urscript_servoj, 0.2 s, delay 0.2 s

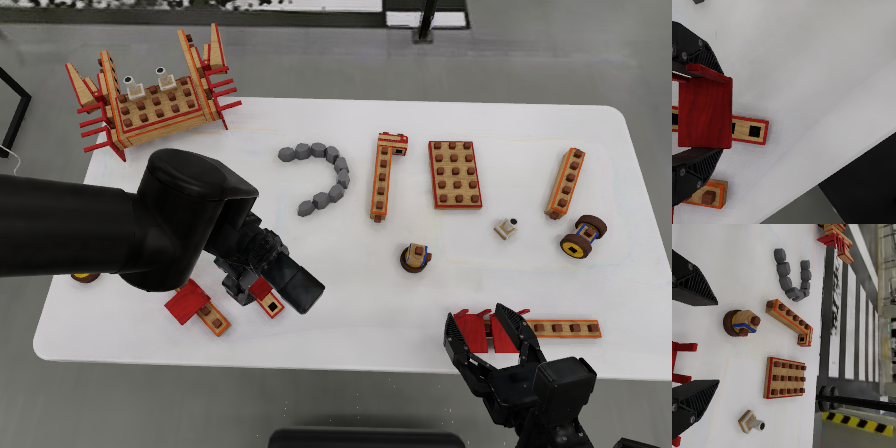R joints 22 -53 35 -142 -40 17 -47, 327 -125 123, 85 19 -50, 22 -98 0, 73. L joints 63 142 30 -113 23 18 -39, 389 215 68, 0 0 -100, -80 60 0, 66. Camera 213 86 740, 39 1 -92, 2 -100 0
servoj([0.3909, -0.9255, 0.6103, -2.4849, -0.7039, 0.2952, -0.8244]) # right
rq_move(75) # right
servoj([1.0917, 2.4805, 0.5228, -1.9744, 0.3956, 0.3216, -0.6751]) # left
rq_move(93) # left

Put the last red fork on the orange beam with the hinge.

rq_move(74) # right
servoj([1.0611, 2.4672, 0.4875, -1.9314, 0.3204, 0.1976, -0.7018]) # left
rq_move(194) # left
